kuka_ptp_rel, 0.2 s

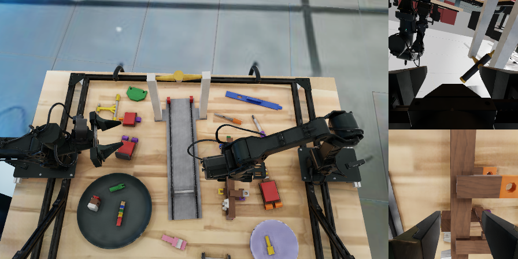R joints 11 102 76 -64 0 100, -66 -142 98, 0 0 -100, -1 -100 0, 38. L joints 7 1 0 3 -14 -14, 43 223 197, 25 -97 1, 94 24 -25, 80. Camera -307 -1 1037, 40 -1 -92, 1 -100 2

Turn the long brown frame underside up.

R: PTP_REL {A1 -0.07, A2 0.31, A3 -0.97, A4 1.28, A5 0.00, A6 -0.08}
R: GRIP(39.2)
